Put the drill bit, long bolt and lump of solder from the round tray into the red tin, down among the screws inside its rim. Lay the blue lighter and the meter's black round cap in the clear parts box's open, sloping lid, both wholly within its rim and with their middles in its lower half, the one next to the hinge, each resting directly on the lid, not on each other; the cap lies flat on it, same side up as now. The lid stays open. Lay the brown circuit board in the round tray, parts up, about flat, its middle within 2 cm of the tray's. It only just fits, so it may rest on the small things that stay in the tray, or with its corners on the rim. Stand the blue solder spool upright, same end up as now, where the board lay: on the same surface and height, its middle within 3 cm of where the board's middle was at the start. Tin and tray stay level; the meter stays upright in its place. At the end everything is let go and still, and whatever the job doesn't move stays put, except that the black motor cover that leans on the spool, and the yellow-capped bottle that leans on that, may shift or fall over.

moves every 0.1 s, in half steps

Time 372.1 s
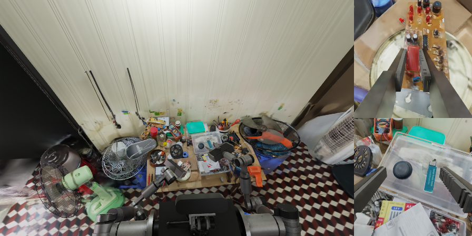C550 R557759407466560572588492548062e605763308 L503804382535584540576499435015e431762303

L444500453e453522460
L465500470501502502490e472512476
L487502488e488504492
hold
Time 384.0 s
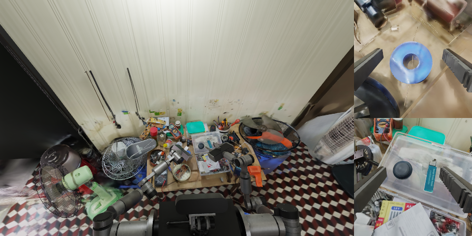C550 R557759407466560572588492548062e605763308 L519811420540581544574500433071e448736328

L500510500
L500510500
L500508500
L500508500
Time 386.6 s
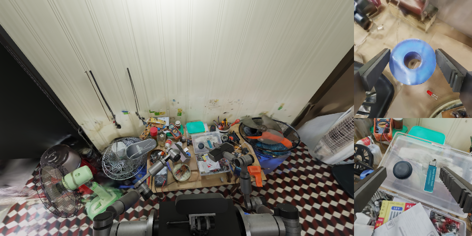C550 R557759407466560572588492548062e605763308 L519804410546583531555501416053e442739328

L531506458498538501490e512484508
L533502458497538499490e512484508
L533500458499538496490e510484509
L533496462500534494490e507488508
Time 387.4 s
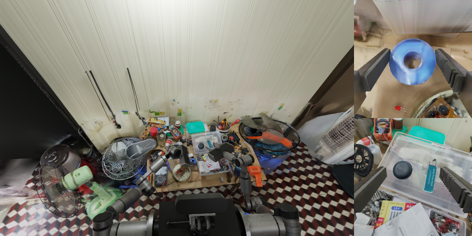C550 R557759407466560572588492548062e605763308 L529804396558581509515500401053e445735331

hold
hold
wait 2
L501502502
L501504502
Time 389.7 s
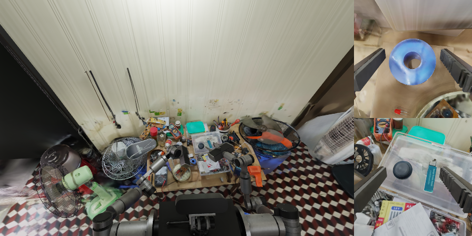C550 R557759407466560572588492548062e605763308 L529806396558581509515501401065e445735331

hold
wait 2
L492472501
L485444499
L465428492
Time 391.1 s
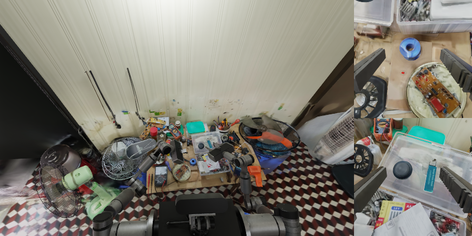C550 R557759407466560572588492548062e605763308 L516779392559581510515501401065e431738331

hold
hold
hold
hold
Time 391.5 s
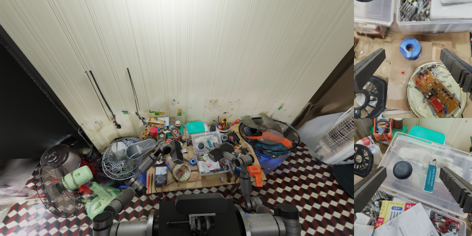C550 R557759407466560572588492548062e605763308 L516779392559581510515501401065e431738331

hold
hold
hold
hold
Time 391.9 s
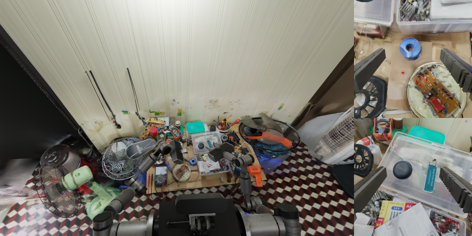C550 R557759407466560572588492548062e605763308 L516779392559581510515501401065e431738331

done
